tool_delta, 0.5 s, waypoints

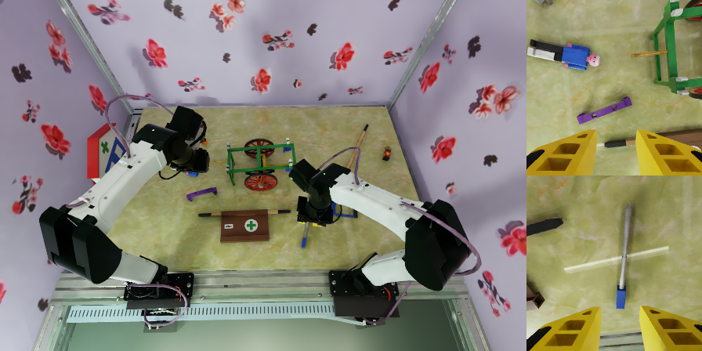R 141 764 281, -6 100 -6, 98 4 -19, 28. L -201 658 422, 4 93 36, 100 -2 -7, 29. Camera 847, 0 86 50, 100 0 0

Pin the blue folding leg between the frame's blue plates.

R507503514495505506501 L493501494498500504501
